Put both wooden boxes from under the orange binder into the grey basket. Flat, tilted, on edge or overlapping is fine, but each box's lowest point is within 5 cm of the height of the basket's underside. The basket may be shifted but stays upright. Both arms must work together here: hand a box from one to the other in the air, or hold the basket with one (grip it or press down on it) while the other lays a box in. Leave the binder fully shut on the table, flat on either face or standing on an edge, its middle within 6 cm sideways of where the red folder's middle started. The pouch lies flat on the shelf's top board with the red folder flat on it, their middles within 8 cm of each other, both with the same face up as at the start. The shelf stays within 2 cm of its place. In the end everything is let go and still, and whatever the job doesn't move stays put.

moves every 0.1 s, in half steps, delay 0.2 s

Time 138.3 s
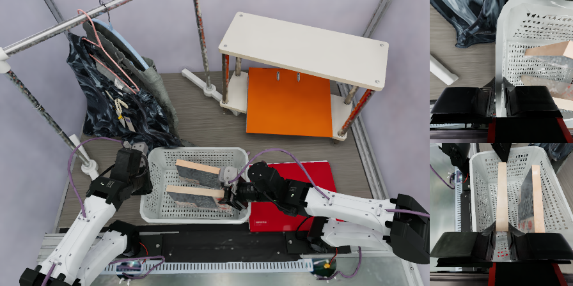C559 R490707320413546516518501598022 L434715335512584552599488498016

R500492513501506503490
R499492511501506503490
R499492511501506503490
R499492511501506503490
R501492512501506503490
R501492512501506503490
R499494511501506503490
R499492511501506503490
R499494511501506503509
R499492511
R499492511
R499492511
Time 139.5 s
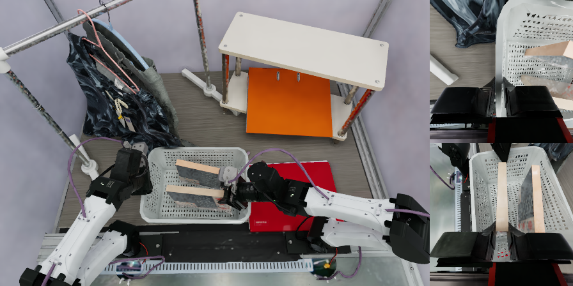C559 R490707320413546516519501598022 L434715335512584552599488498016

R499492511
R499492511501506503520
R499492511501504503520
R500494509501502503515
R500496504
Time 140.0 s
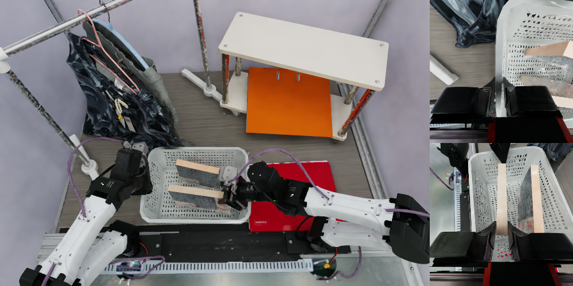C559 R490707320413546517520501598033 L434715335512584552599488498016

hold
hold
hold
R513472498
